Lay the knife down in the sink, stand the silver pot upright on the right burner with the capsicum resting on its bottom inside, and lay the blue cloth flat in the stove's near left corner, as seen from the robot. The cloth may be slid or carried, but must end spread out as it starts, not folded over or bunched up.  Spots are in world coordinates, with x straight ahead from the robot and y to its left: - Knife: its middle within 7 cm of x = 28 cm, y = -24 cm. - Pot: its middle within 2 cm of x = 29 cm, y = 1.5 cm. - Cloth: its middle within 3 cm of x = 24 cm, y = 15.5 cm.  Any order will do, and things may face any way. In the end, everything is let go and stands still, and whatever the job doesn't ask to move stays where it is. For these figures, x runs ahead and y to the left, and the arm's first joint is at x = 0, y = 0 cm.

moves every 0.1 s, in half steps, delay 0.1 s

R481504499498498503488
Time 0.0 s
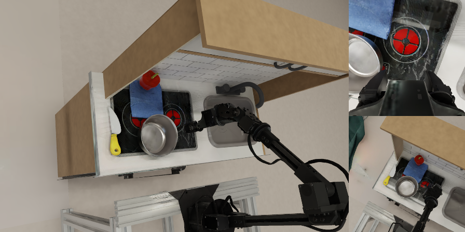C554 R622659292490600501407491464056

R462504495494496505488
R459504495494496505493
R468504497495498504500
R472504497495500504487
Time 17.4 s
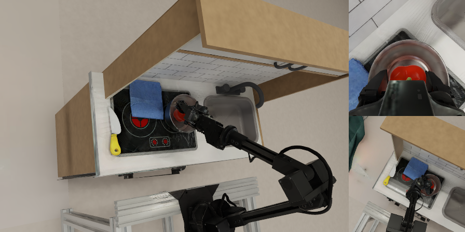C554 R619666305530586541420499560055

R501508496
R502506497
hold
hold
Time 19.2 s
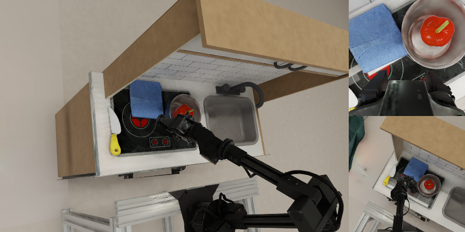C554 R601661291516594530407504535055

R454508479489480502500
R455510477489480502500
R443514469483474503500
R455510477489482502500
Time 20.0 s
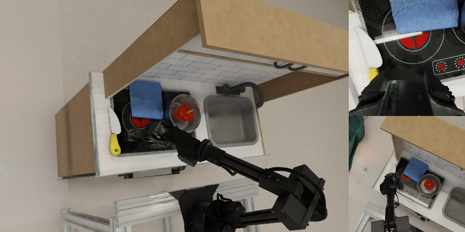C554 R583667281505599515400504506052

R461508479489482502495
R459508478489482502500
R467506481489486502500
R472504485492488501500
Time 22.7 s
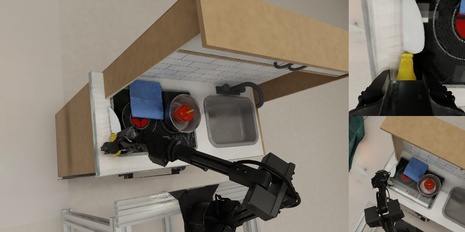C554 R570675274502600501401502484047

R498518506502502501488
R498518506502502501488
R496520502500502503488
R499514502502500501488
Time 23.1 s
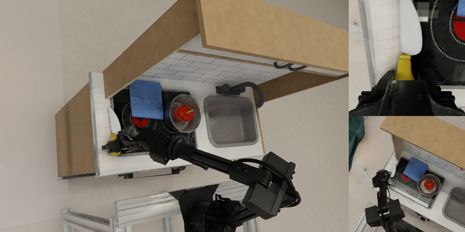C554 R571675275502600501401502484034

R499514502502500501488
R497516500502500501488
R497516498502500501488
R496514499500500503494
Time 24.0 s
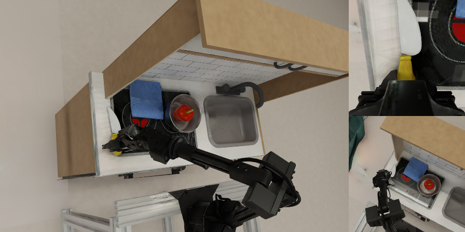C554 R571674275503600500401503484027

R495464504
R495484504
R498494503
R498494503
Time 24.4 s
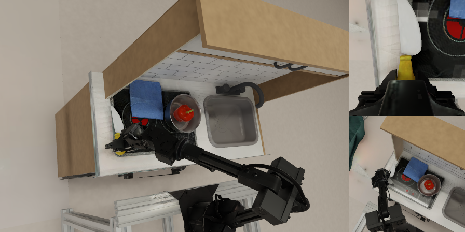C554 R571670275503600501401503484027

R499494502
R499494502
R499496502
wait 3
R500474500502508501500
R500450500500516500500
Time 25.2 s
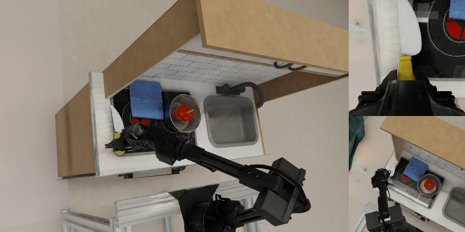C554 R571669275502600501401502485027

R500416503500526503500
R504396505502532504500
R528422515505532504500
R551456522503528502500
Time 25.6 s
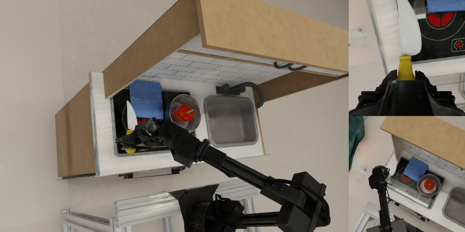C554 R571653274502600501400502501027

R566476525500526500500
R574496524498528499500
R577508523498528499500
R579516524498526499500
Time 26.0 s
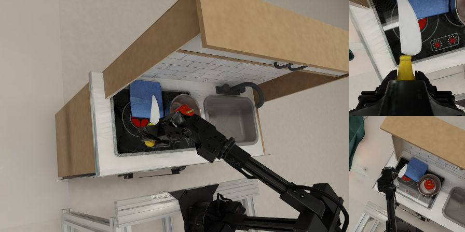C554 R582648279502600501402502518027

R552510517500518500500
R552510517502518501500
R562514520502520501500
R579516524500526500500
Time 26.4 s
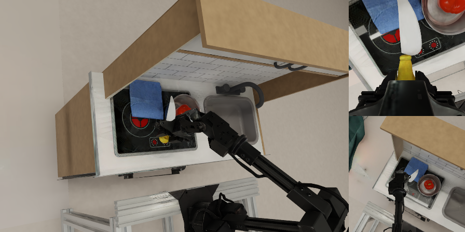C554 R593650282502600501405502531027

R553510516500518500500
R553510516500518500500
R563514518500520500500
R578516522500526500500
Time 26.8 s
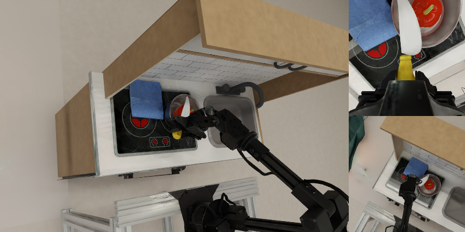C554 R604652286503600501409502542027

R554512514500520500500
R552514513500520500500
R562518517499520502500
R578520519497526500500
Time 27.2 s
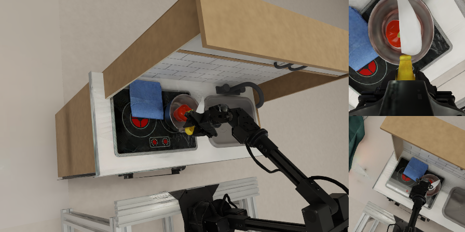C554 R615652290502600502416501554027

R553516511497520500500
R552516513498518499500
R562518520500520500500
R577520523500526500500
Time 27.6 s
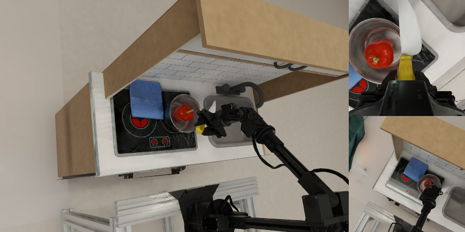C554 R626655292502600500424502565027

R553514516500518500500
R551514515500518500500
R564516521500520500500
R577518523500524500500
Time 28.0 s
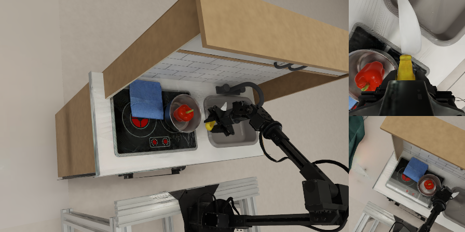C554 R637657296502600500433502574027

R554514514498518499500
R552514513499518502500
R563518518499520502500
R578520519498524499500
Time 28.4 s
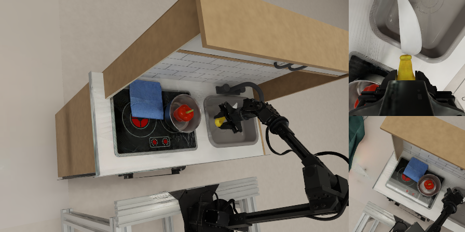C554 R648658301502600501443501582027

R552516510497518500500
R544528507496516502500
R552542513497518500500
R552544510499518502500
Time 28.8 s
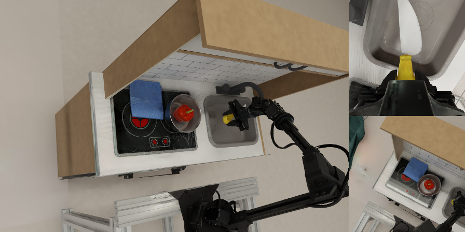C554 R658661304502600500452501588027

R536556504499512502500
R523568502
R511576498
R506572495
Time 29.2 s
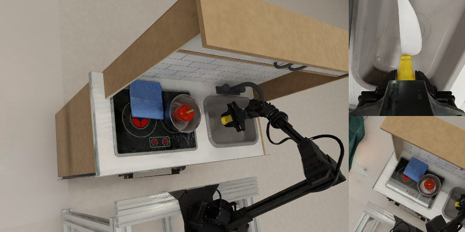C554 R664672306502600500458501591027

R504546495
R502542494
R504542498
R502544497
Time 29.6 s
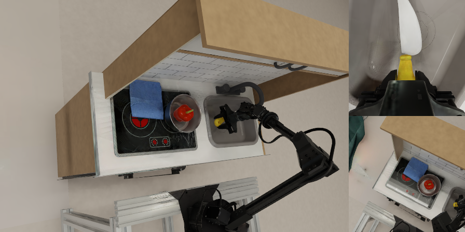C554 R664680306502600499458501591027

R502532497
R502528497
R504526498
R504524498
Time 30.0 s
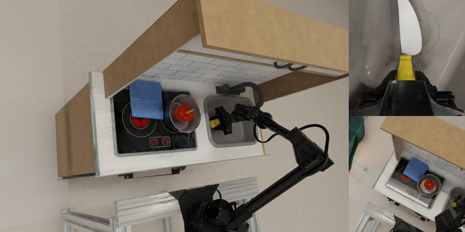C554 R664685306502600499458502591027

R504522498
R504522498
R502524497
R502520497
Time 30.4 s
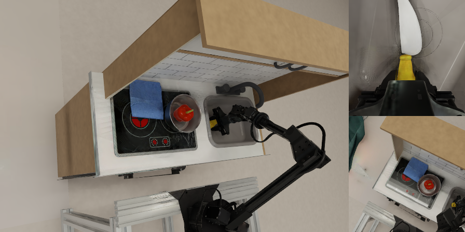C554 R664688306502600499458502591027

R502514497500500500516
R503510500500500500516
R501508498500500500511
R502508497
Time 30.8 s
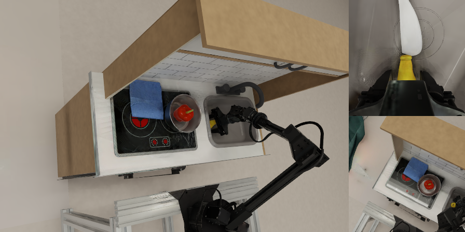C554 R664690306502600499458502591041

R502508497
R502508497
R502506497
R502504497
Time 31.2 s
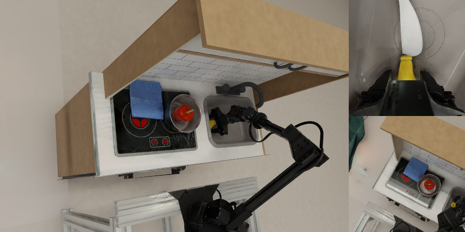C554 R664690306502600499458502591042

R501504498
R501504498
R501504498
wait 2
R501478498
R501452498
R501414498
R498384503
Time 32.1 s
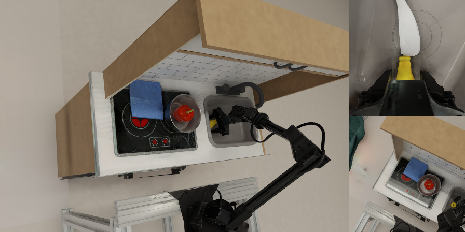C554 R665687305501600499459502591042

R498370506
R496370502
R472380502
R447390501504496498500
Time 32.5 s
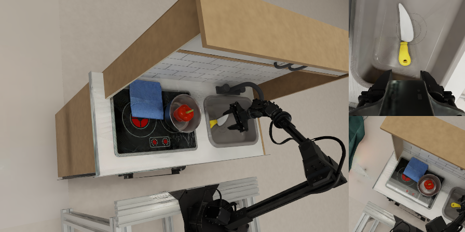C554 R665665305501600497459503591042

R427428502504492498495
R413462504503488500495
R409484496500488500500
R441486497500492500500
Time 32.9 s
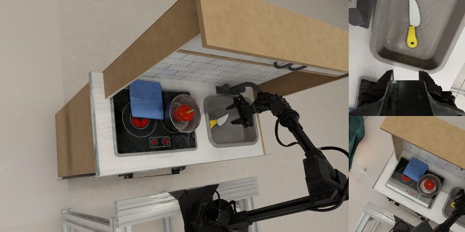C554 R654655305502600499457501590038

R439486496500490500500
R429486496500492500500
R415484495500490500500
R439486496500490500500
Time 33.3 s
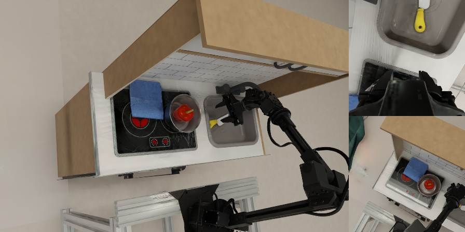C554 R643654305502600499454502589037

R441488492500490500492
R429488493500492500492
R414486493500490500495
R439488493500490500500
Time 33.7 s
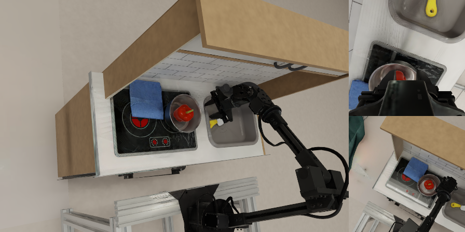C554 R631654306502600499450502587030

R441488492500492500500
R429486493500492500500
R416486494502488501500
R439486493500490500500
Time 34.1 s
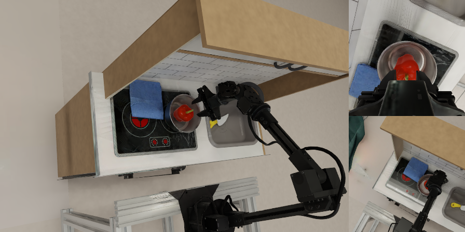C554 R619653305502600500447502585030

R442486495500492500492
R430486494500494500492
R414486493500490500495
R441490490498490499500
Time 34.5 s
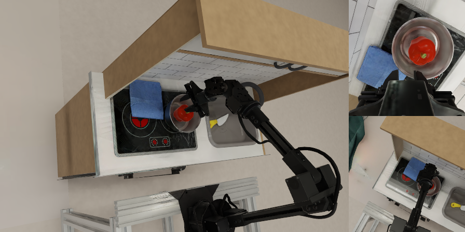C554 R608652306502600501444500583022

R443500491498490499500
R433508491498492499500
R425510491498490499500
R445528490500492500500
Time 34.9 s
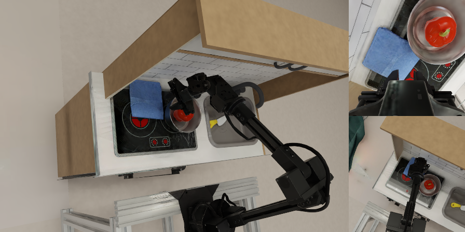C554 R596653306502600501440500580022

R469540492
R483542493
R487534491
R488518489
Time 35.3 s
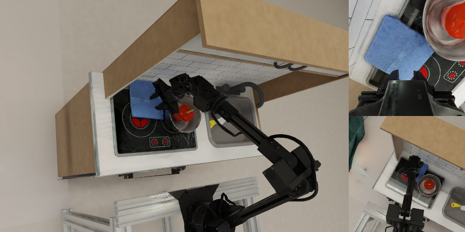C554 R591661306501600502439499579022

R493514490
R494514491
R495516489
R495512489
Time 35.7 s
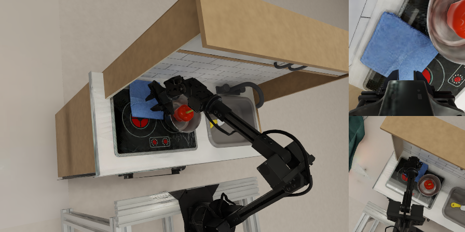C554 R590665306501600501439500579022

R495510489
R494510491
R494510491
R494506491
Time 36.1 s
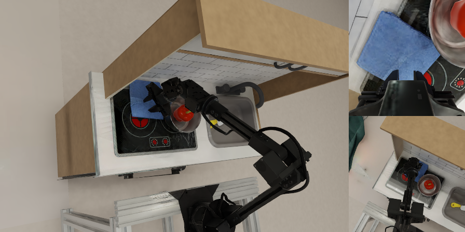C554 R591668306501600501439500579022

R495500489
R494496491
R494494491
R494494491
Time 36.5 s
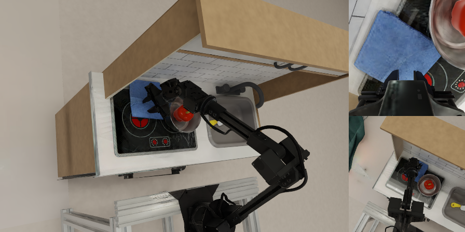C554 R591669306501600501439500579022

R494494491
R495494494
R498494496
R500496497
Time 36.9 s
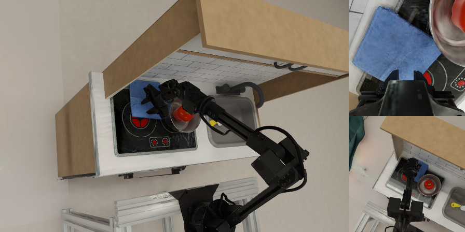C554 R590669305502600501438501579022

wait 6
R502516501
R505530504
R506540502
R509544501
R502532480
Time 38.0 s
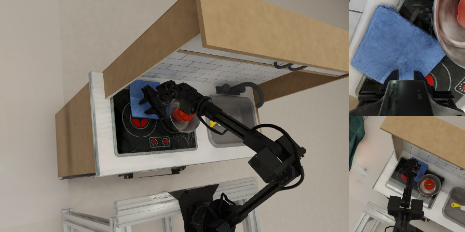C554 R590673305501600502438499579022

R493516458
R487510439
R479510426494496498500
R478512420495494496500
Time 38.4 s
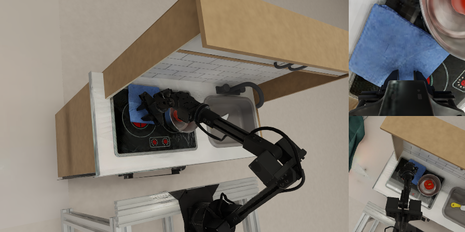C554 R588674300500600503440497580022

R480512422495496496500
R478512420495496496500
R481512420495496496500
R483510424495494496500
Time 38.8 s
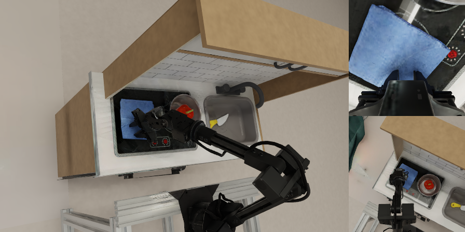C554 R583674288499600503440497580022

R489512430495494496500
R496512450495494496500
R501494471495496496500
R504474484496498495500
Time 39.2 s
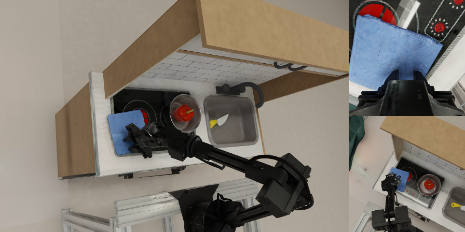C554 R580674278499600503438497579022

R504460491
R500452500
R498468503
R498488503
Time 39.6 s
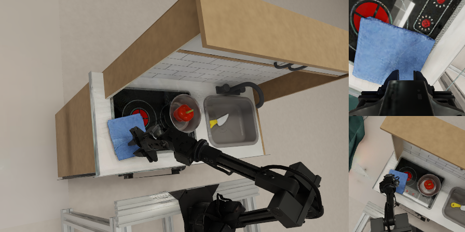C554 R581668276501600500438501579022

hold
hold
hold
hold
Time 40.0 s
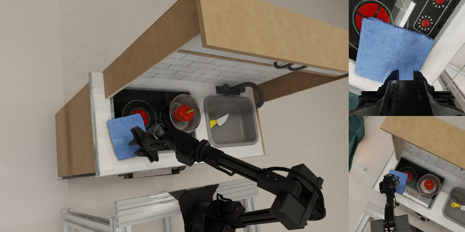C554 R581667276501600500438501579022

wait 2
R503476500
R505452496
R506442495500500503535
R510442493502500504535
R508466496503500502522
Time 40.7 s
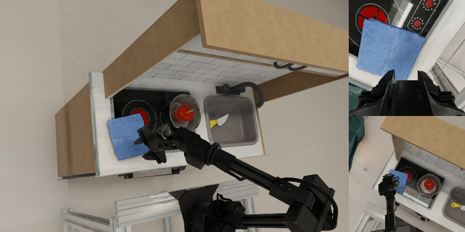C554 R582659274502600499438502579043

R503486500
hold
hold
hold
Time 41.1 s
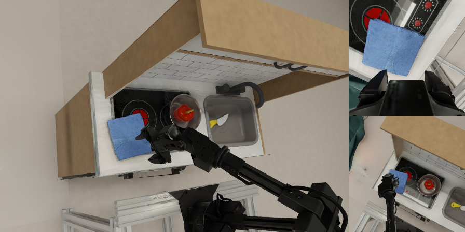C554 R582656274501600501438499579055

hold
hold
hold
hold
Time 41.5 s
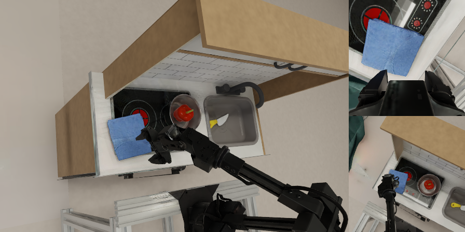C554 R583656274501600501438500579055

hold
hold
hold
hold
